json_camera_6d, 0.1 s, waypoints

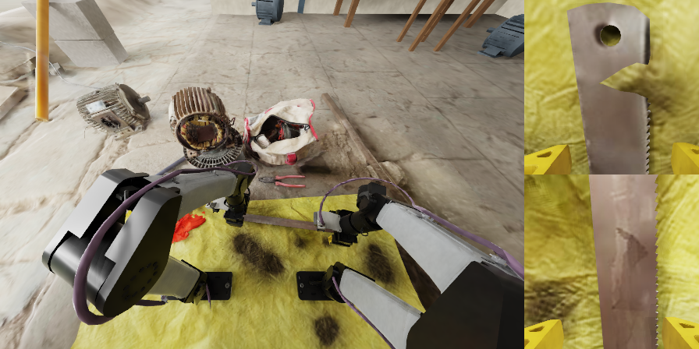R 250 201 530, -18 48 86, 17 -84 51, 52. L -88 160 576, -1 62 79, 16 -77 61, 51. Camera 582, 0 -52 -85
{"right": {"position": [0.250, 0.201, 0.530], "rotation": [-0.969, -0.235, -0.069, 0.169, -0.845, 0.508], "gripper": 0.052}, "left": {"position": [-0.088, 0.160, 0.576], "rotation": [-0.986, -0.139, 0.091, 0.165, -0.774, 0.611], "gripper": 0.051}}

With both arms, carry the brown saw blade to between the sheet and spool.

{"right": {"position": [0.253, 0.194, 0.535], "rotation": [-0.973, -0.221, -0.064, 0.165, -0.865, 0.474], "gripper": 0.052}, "left": {"position": [-0.088, 0.164, 0.587], "rotation": [-0.987, -0.136, 0.081, 0.157, -0.772, 0.616], "gripper": 0.052}}
